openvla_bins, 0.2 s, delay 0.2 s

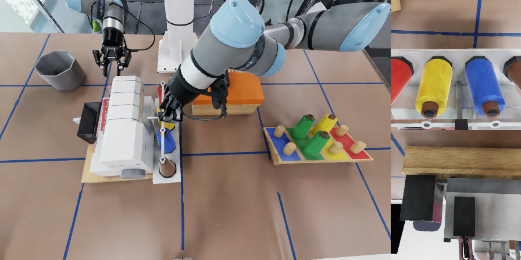R -320 -216 623, 5 98 -17, 99 -3 12, 45. L -94 -52 482, -54 39 75, 8 91 -41, 40. Camera 705, 5 -42 -91

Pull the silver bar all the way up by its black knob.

128 128 128 128 128 128 131 129 128 128 128 128 127 0
